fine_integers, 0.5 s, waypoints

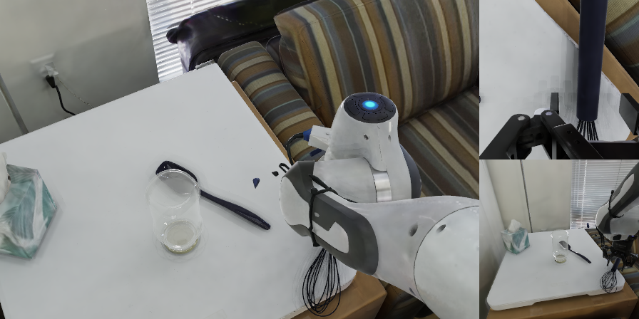R 461 3 28, 1 0 -100, -98 -22 -1, 62. Camera 381 515 929, 28 -52 -81, -88 -47 0
46121,258,2837,-24460,19595,-44,6163

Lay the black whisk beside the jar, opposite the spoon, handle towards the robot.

46580,-177,1237,-24396,19815,-19,9
